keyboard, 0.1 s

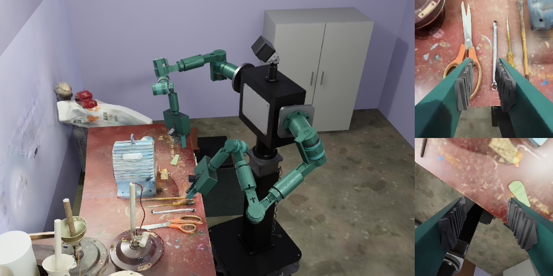R -135 1143 1622, 11 99 -12, -65 16 74, 46. L -77 1173 1287, -57 82 -6, -10 1 99, 24. Base. Head -19 52. Camera 1306, 0 56 83, 100 0 0

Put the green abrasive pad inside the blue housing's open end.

R> a4 f15 w6 q5 j1 L> x1
